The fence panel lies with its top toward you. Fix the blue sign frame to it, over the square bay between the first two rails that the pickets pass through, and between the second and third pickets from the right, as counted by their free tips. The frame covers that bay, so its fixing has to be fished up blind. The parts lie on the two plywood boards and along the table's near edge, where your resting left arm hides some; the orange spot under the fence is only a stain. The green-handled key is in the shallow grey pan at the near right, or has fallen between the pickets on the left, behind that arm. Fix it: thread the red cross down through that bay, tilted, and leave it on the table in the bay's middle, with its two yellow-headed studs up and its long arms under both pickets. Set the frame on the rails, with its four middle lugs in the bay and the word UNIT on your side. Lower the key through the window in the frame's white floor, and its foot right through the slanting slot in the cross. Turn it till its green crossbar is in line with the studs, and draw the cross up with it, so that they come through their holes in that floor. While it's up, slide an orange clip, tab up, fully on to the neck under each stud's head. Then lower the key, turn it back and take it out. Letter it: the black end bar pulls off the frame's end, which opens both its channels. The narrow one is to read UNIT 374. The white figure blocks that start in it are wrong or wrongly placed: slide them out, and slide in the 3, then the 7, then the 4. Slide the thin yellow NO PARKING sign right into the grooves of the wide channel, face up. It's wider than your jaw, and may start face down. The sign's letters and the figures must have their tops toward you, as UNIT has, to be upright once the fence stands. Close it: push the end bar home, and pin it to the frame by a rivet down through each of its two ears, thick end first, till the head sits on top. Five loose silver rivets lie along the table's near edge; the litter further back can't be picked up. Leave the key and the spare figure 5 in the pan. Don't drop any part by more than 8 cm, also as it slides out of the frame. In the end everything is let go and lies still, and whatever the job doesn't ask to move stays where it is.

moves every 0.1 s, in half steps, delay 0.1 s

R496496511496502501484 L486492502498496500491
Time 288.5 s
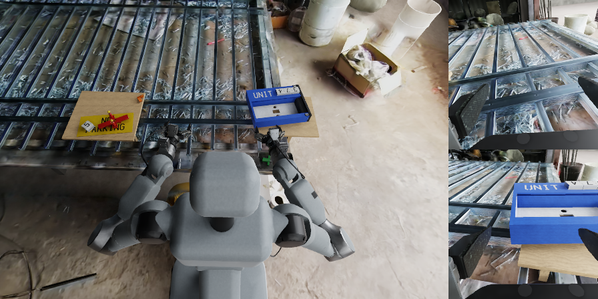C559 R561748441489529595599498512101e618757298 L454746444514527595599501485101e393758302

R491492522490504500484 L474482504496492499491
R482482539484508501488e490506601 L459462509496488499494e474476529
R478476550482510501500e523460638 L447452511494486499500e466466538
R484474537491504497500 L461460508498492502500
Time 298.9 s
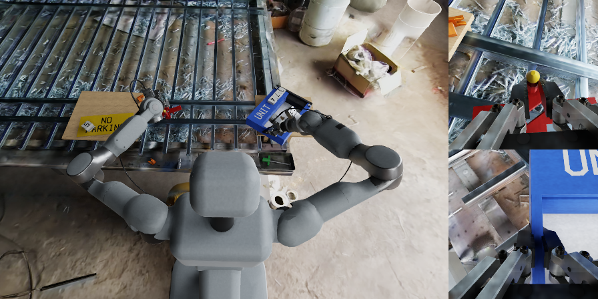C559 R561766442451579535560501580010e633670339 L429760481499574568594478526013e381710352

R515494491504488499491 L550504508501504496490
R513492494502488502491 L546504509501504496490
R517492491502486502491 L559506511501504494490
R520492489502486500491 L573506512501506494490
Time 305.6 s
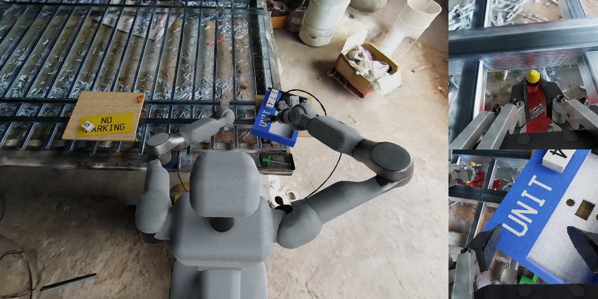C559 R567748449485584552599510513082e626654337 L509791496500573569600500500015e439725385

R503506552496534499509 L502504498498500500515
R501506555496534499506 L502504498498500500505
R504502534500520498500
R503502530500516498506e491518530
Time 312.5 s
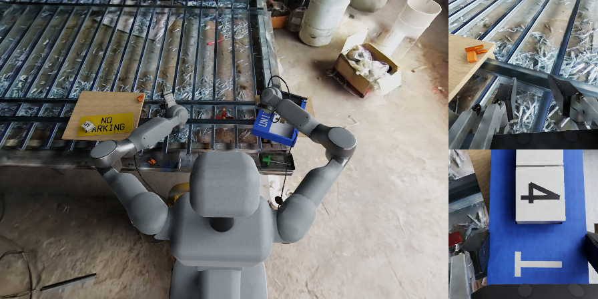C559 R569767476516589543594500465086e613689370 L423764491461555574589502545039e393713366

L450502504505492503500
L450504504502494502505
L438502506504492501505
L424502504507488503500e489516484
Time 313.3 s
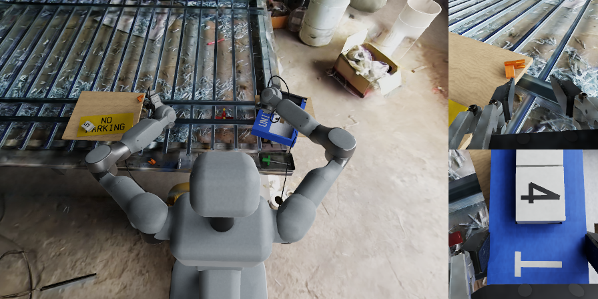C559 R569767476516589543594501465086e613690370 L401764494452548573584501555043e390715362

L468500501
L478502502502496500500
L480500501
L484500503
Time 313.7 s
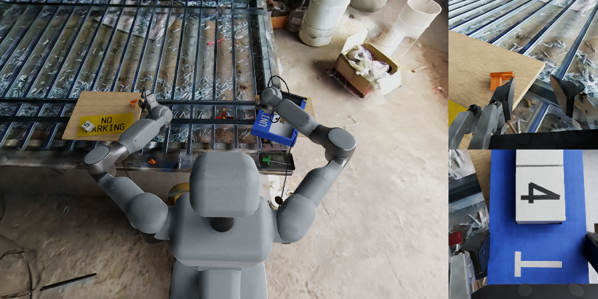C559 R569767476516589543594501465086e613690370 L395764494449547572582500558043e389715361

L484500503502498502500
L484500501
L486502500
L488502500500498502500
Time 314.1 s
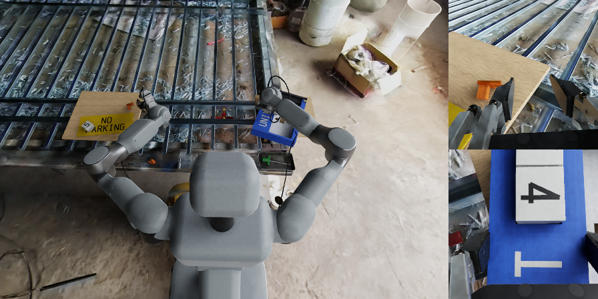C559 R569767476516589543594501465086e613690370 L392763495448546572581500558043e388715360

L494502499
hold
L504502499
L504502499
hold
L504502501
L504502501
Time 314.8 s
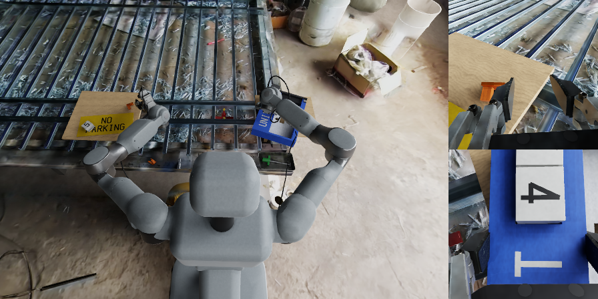C559 R569767476516589543594501465086e613690370 L390763495447545572581500559043e388715360

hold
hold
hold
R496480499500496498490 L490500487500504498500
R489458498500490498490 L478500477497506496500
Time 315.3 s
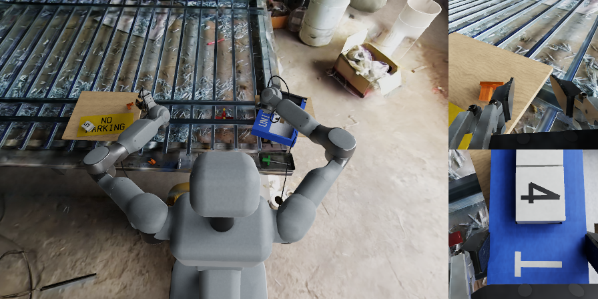C559 R569767476515589542594500465086e613690370 L391764494448545572581500558043e388714359

R475460498502478500490 L459498458493508497500
R468470503504470501490 L457494450493514495500
R478484502504478499490 L468496465495510497500
R476486502504476497490 L472496468495506497500
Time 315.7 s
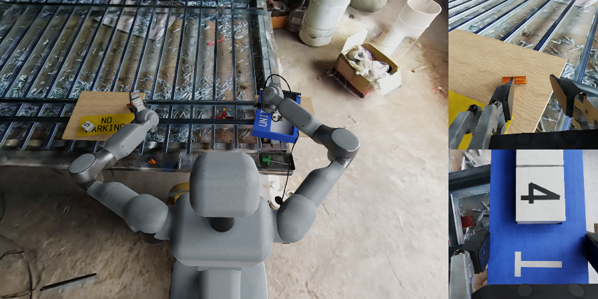C559 R563763474508590543598501481086e614688368 L382763487454549574585500553043e379711349

R466486502504466497490 L480498465495512495500
R459486499502464500490 L466494467497508496500
R461486498502464500490e495434493 L478496475498504498500
R462484500504464499490e481390495 L498500490
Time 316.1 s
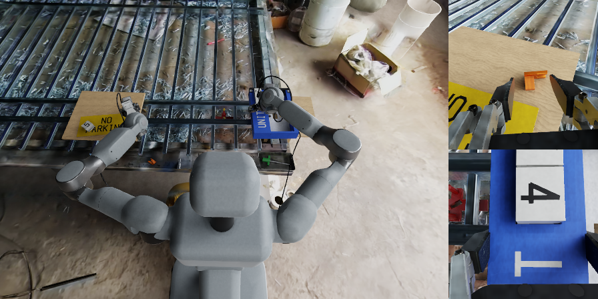C559 R554764472496590543600502506086e615686367 L377763481459552575588500548043e374708341

R472480501505462495490 L499500496
R472484503505462495490
R470486501503464495490
R468484503504464497490
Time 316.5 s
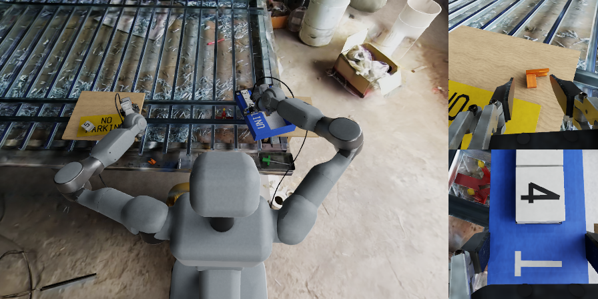C559 R544764470483590541594502534086e610669367 L376763480460553575588500548043e374708339

R468484505506464497490
R469486507506464497490
R460486505504464499490e463470512
R460488505502464500490e454466516
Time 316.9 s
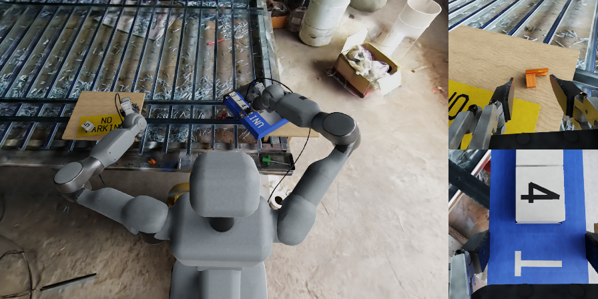C559 R534763467471590533578502562086e604664370 L377763480460553575588500547043e373708339

R465484508506464497490
R467484511506464499490
R461486507504462501490e450480518
R461488507504464499490e442482520
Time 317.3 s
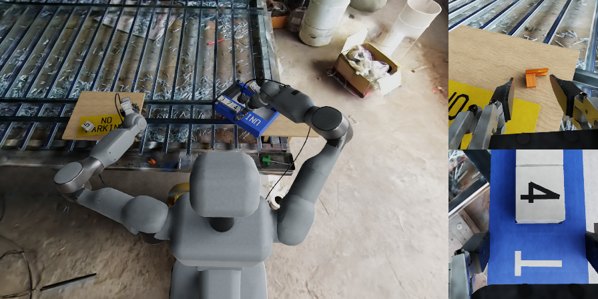C559 R526763466463589525560502580086e596661373 L377763480460553575588500547043e373708339

R467486508506464497490
R463484510506464499490
R461490507504464499490
R456490505504462499490
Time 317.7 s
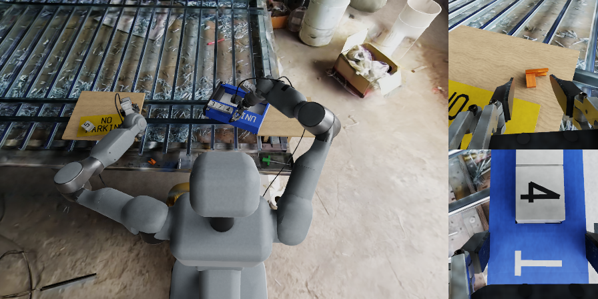C559 R518763464458589514536502593086e586661378 L377763480460553575588500547043e373708339

R459488507504462501490
R463490508504466501490
R467494509504470499490
R480492511504484499490e486528512
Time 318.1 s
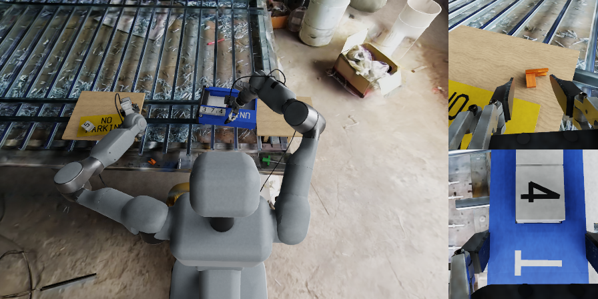C559 R509763462455589502509502600086e577665382 L377763480460553575588500547043e373708339

R488500514504492501490e502528510
R489504510503492504490
R489506508502492502490
R491504508
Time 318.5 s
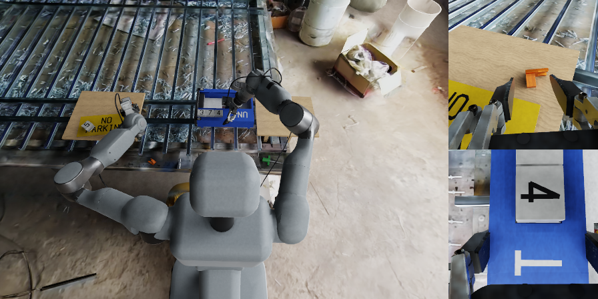C559 R506766462455589498500502600086e575671385 L377763480460553575588500547043e373708339

R498504511
R500504510
R500504510e514514502
R500504510e514516502
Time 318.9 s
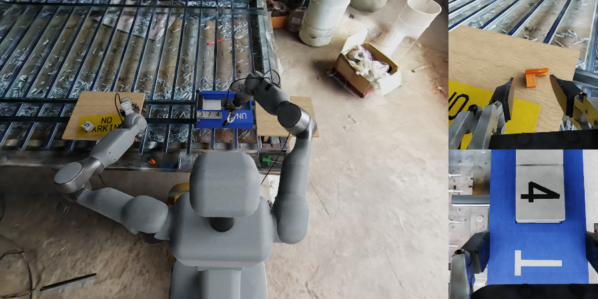C559 R506769462455589498499502600086e574673386 L377763480460553575588500547043e373708339

R495498509
R497494509
R500490510
R502490510
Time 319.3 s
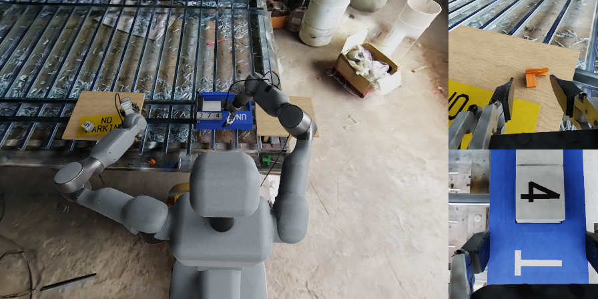C559 R506771462455589498499502600086e575676386 L377763480460553575588500547043e373708339

R501490508
R501490508
R501490508
R501490508
R501490508
R499490508
R499494504
R499496504
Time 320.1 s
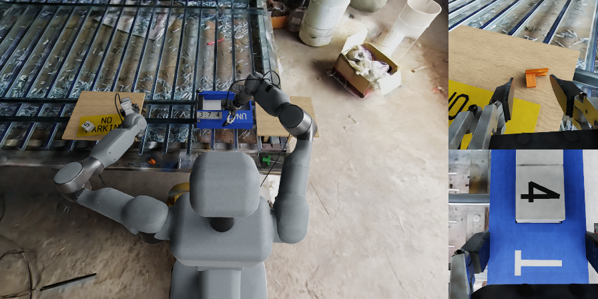C559 R506770463455589499500501600086e575675386 L377763480460553575588500547043e373708339

R498496502
R498496502
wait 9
L499506504502500502490
R500500498 L496514511505500503490
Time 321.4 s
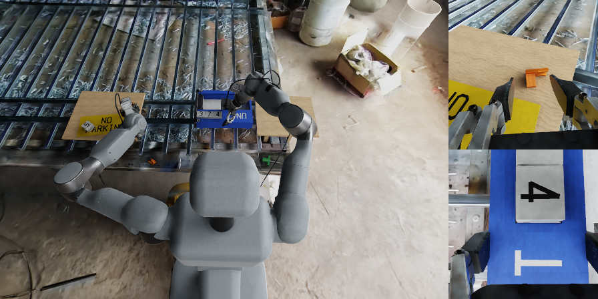C559 R506769463455589499499501600086e575675386 L377763480460553575588500547042e374708340

R500502498 L491530518509500507493
R500504498500502502490 L485540523513498508500
R502510500e514512500 L485546521511498506500
R504512497 L489538518507498507500
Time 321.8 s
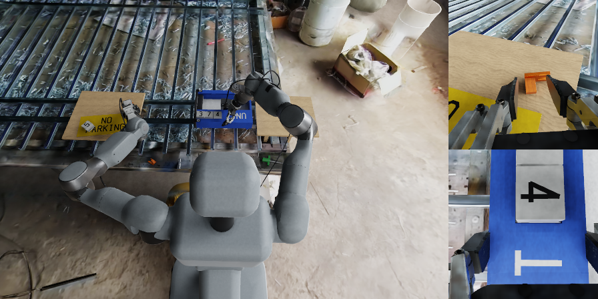C559 R506770463454589500500500600086e576675386 L375768484458544579588499548034e375711342

R499510496 L489522510505498505500
R500512498 L493518507505500503500
R502514500 L491516510507500503500
R502516500 L493520509
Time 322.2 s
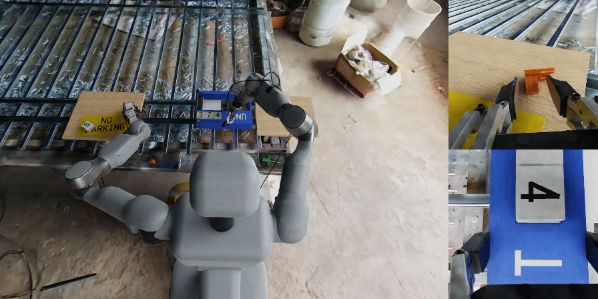C559 R506771463454589500500500600086e577677386 L373772487456539581588499548034e377714344

R502516500 L497514505500500502466
R502518500e511520502 L496504503500500502466
R502514498e510520500 L500500500502500502478
R500512498 L500500500502500502486
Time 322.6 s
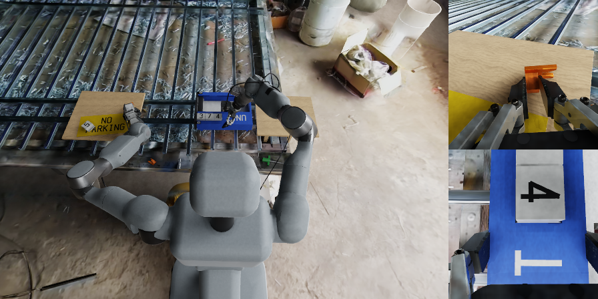C559 R506774463454589500500500600086e577679386 L373773487456538581588499548015e378715345

R502514500 L500502500500500500486
R502514500 L502502502500500500486
R502508498 L502500502
R500504498
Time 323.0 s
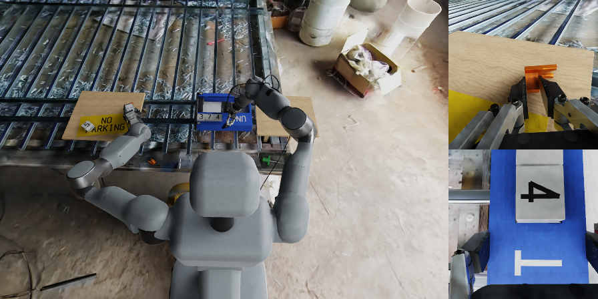C559 R506775463454589500500500600086e578681386 L373774487456538581588499548015e378715345

R500504498
R502504498
R502504498
R502504498
R502504498
R502504498
R502504498
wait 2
R500502500500500500515 L498490500
R500502500500500500515 L498482498
R506492499500500500513 L498464498
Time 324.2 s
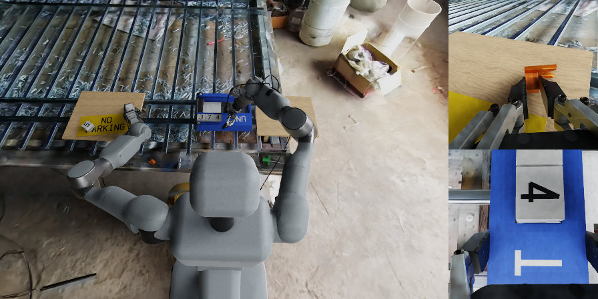C559 R506775463454589500500500600091e578681386 L373773487456538581588500548015e378715345

R514482500500500498505 L500452498498500500490
R522466498 L501442494493504505490
R526456498 L504442487485508509490
R542456487503502493500e543470481 L503446479480510513490
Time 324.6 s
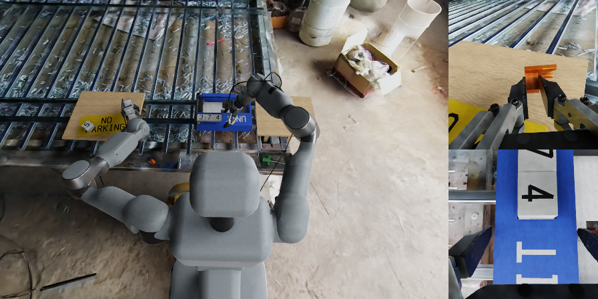C559 R509768463453589500500500600100e582677384 L373764485456542580589507545015e375710342

R551458475504504489500e556458470 L506452477476514516490
R528470475503502493500 L506468485484510511490
R529486465504504487488 L502472488489508508490
R546498450505508479488 L505478481484512511490
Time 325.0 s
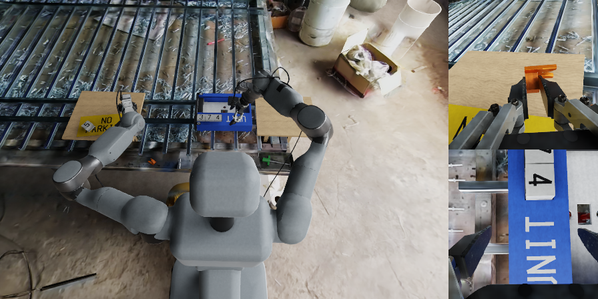C559 R516762460459591504503497600098e589670380 L374758482458548577591519537015e373705339

R553494443507506479491 L501472480484512513490
R547498440509506478488 L503474481486514512490
R548504437508508476490 L505480481486516511490
R548504433506506477493 L503480479486514511490
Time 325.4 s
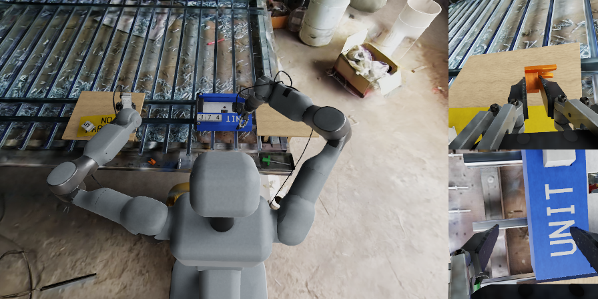C559 R528760449476596514511488599081e599659370 L374754477462555574592533523015e371701336

R548512437507506479489 L503482479486516512490
R551518441509506478491e508450462 L507486479488520512490
R545522444507506479494e495448468 L502488477489518510490
R548526447505506479492 L502490475489520510490
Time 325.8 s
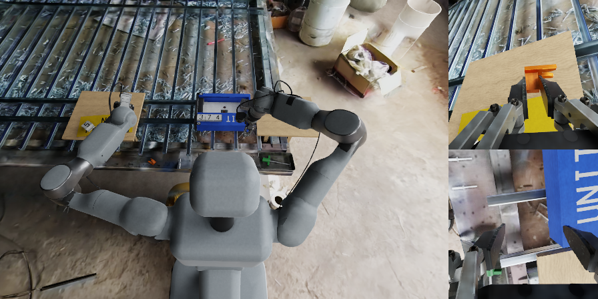C559 R536762440488597521514481597071e603652364 L375751474466559573591541509015e370698332

R546536446505506479493 L504490475487522510490e491460473
R541536451505506483495e473456484 L500494478489518510490e494450479
R541540453505504481492 L498490478488518512490
R547544454505506481493 L500492476486520512490
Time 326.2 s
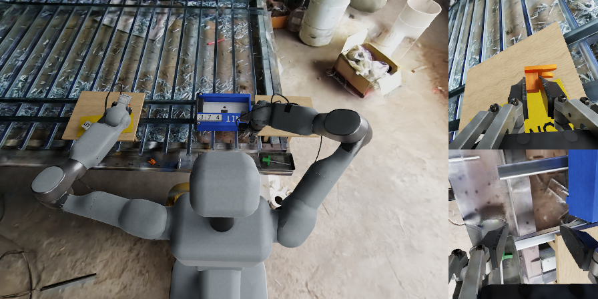C559 R544768431502597526516474595064e600645360 L377751469473563573587548492015e368691328

R541544453503506483495e458468501 L496490478488516512490
R541544455503506481491e450470504 L498496476487514510490
R545546454505506481492 L504496477484518513490
R541544455503504483495 L503494479486516512490
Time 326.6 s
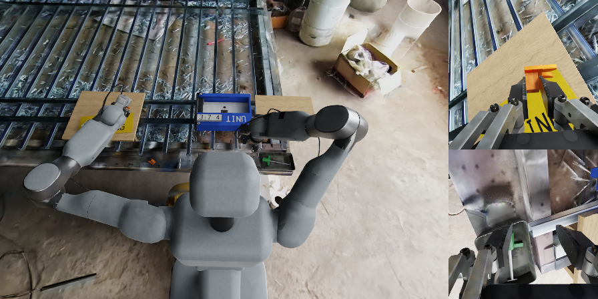C559 R552776424514594530518467593054e592639360 L377750465477568569581553475015e369681326

R539544453501504484492e456492517 L500494476484516515490
R541544455503506481493e447494523 L503502469477520518490
R536536462504504485495 L503500469475520520490e529420517
R525528469500502490500 L499498470475516520490
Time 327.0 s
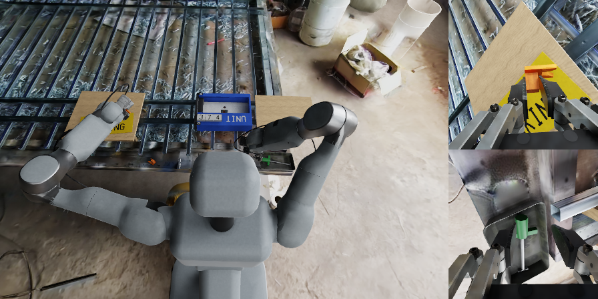C559 R559783416526591533519462591045e584638363 L378750459478575562570557456015e372669327

R515516481e446484507 L497504470471516519490
R507508491e433474501 L499506472470516517490
R510498500 L498506474470514517490e562420544
R508500499 L500510474470514515490e574416553
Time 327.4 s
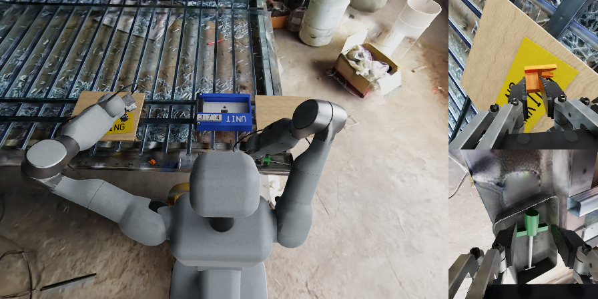C559 R561786413528590533518461590045e576636365 L380752452474585546555552434015e382654334

R506502499e469488499 L494510475468512515490
R504502499e465488498 L492516475466510514490
R508500501 L497520480465510512490
R506500499 L497522480465508510490e585472575
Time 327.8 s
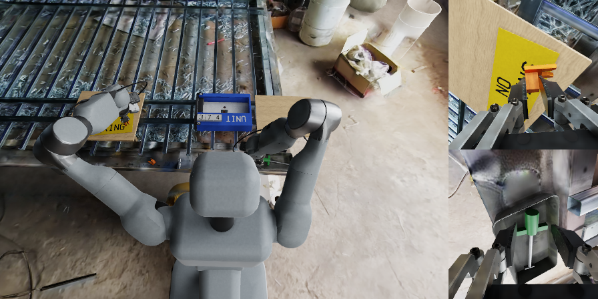C559 R561786413528590533518461590045e573635364 L380754447470591529544540420015e395643345

R506500499 L497524482465506508490e588484579
R504500499 L491522481463506510490
R504502499 L493524483463506508490
R504502499 L495524485463506508490
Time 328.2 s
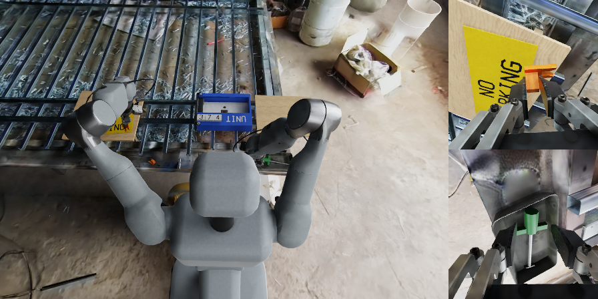C559 R561786413528590533518461590045e572635364 L380759441465594502537516409015e411643361

R504502499 L496530488469506507490
R504502499e488496500 L496534490475506506490
R504502499e488496500 L497524492487502504490
R504500499 L498520500
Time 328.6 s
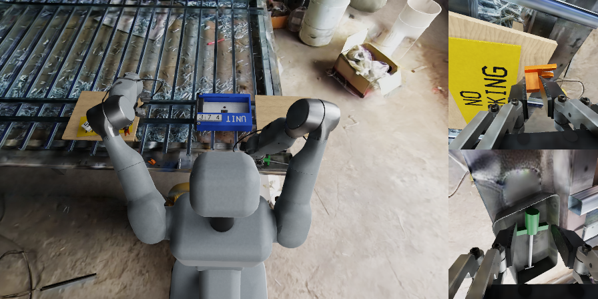C559 R561786413528590533518461590045e571635364 L380764439462592488533501406015e418649371

L498522500
L500524498
L504520497
L502518498498500498490
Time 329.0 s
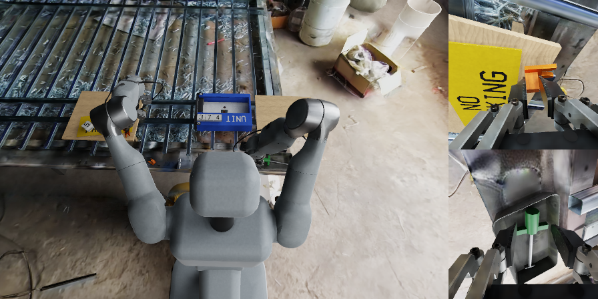C559 R561786413529590533518461590045e571634364 L380768440461591487533501406015e419652373

L502514498
L502514498
L504514499
L504516499
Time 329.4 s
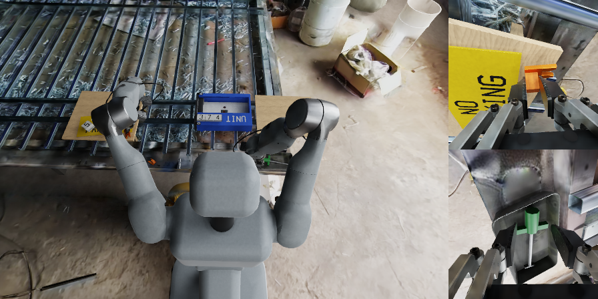C559 R562786413529590533518461590045e571634364 L380770439461591487533500406015e419653374

L502510498500498500519
L502506498500498500519
L502504500500500498516
L504504499500500498505
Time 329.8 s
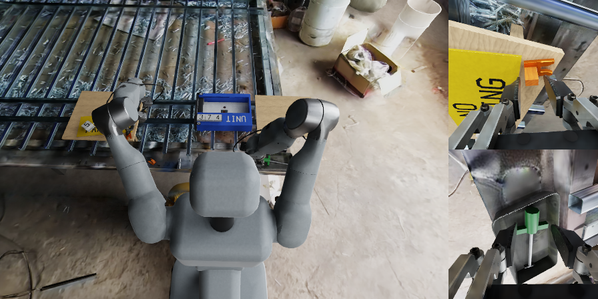C559 R562786413529590533518461590045e571634364 L380771439461591486533500406030e419654374

L502502500
L502504498
L502504498
L504504497
L504504497
L504504497
L504504497
L502504498
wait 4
R507518507501502494489 L502500500501500496500
R510532513500504490489 L502500500503500493500
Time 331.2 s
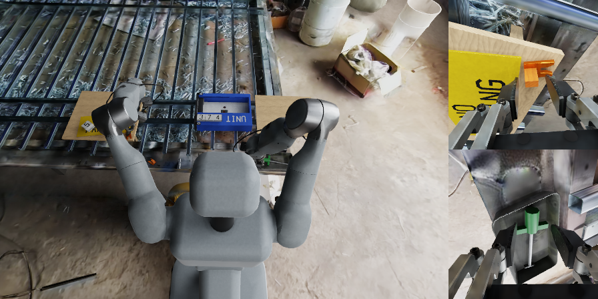C559 R562787413530590533518461590043e570635365 L380772439462591486533500406033e418654374

R510538511498506490492 L500498500503500493500
R506524509501504494500
R503520508499504494500 L502498502504500489500
R503518508499504494500 L502498502505500483500
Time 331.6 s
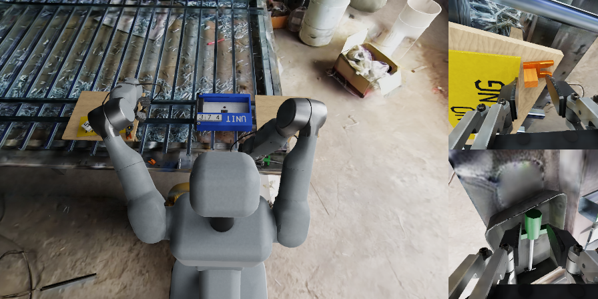C559 R564792415536588532518460590034e566640371 L380772439466593488533500406033e416653372

R500516510 L498496500506500485500
R501514506499502496500 L503494504507500483500
R503514506499502494500 L503494504509500478500
R503514508499502494500e496522515 L498496502509498478500
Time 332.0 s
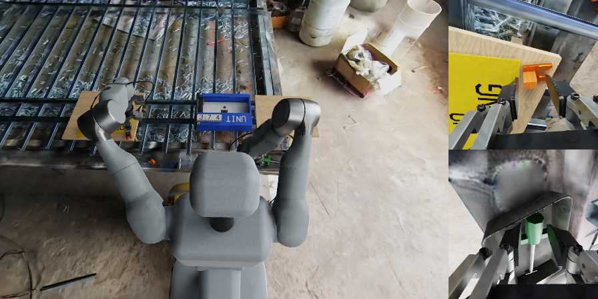C559 R565796416541586531518460590034e563644374 L381772439481598493533499406033e408653367

R501510506e502516512 L499494504508498485500
R498506502500502500466 L501494504509500480500e457512471
R498502500500502500466 L505494505511500470500
R496502501500500500478 L498496502513498467500
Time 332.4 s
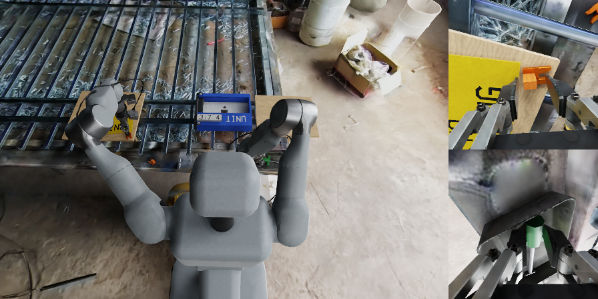C559 R566797417542585530518459590022e562646375 L381772439494600497533499406033e401655363

R496502503500500500479 L499496504513500467500
R498502502500500500479 L501498504511500468500
L495500505511498470500
L497500505511498470500
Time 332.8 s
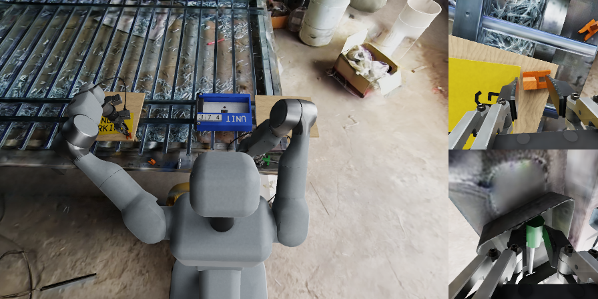C559 R566797417543585530518459590022e562646375 L382771440519598506533499406033e390661356

L496500503511498470500
L494502503508498485467
L492502501502498498467
L500498502500502500478
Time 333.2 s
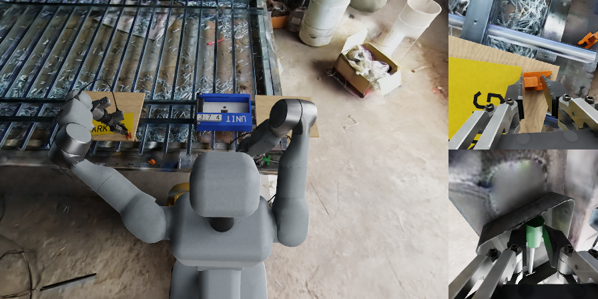C559 R566797417543585530518459590022e562646375 L382772440534593512534500406015e385668353

L500498502500502500485
L500498502500500500485
L500498502500500500485
hold
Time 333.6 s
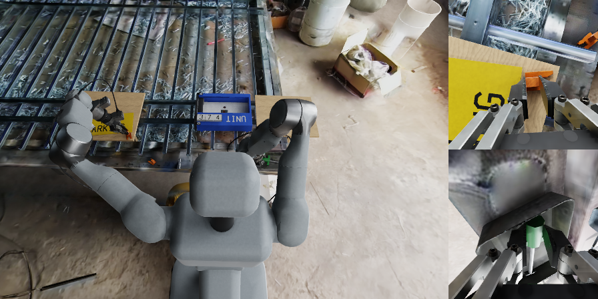C559 R566797417543585530518459590022e562646375 L382771440534593512534499406016e385668354

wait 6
R498490498
R498480498
R500462500
R502452502
R498438502503502504490
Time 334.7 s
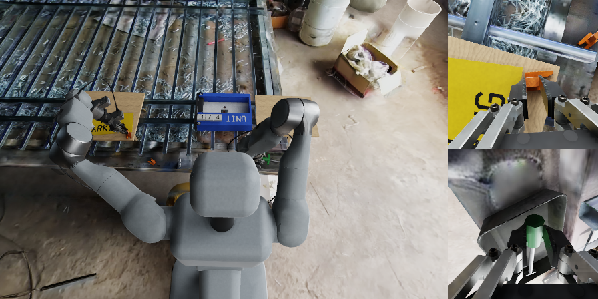C559 R565791417542586530518460590022e563641371 L382771440534593512534499406016e385668354

R496428501503502506490
R498444502
R490446502507504507490
R484438499511508514490e513450445
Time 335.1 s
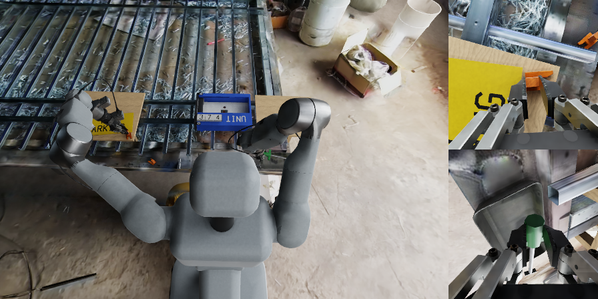C559 R564780417540586531521459588022e566632363 L382771440534593512534499406016e385668354

R480428503511508516490e514444435
R483428507511510516490
R476430512513510520490
R474436512513508520490 Le507490503
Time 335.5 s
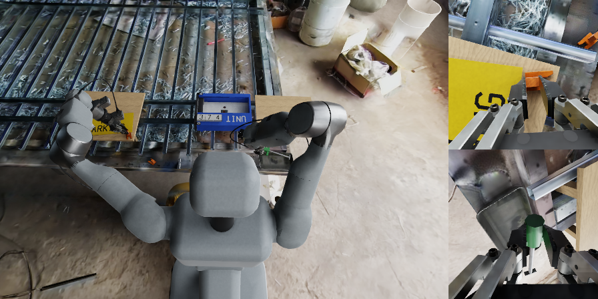C559 R560768418532588535531455584022e570625353 L382771440534593512534499406016e385668354

R469442521516510522490 L502492500e506486501
R465446532516512524490e515478457 L496484499
R472456529513508518490e503482469 L498484498
R474452537515510520490 L498474498
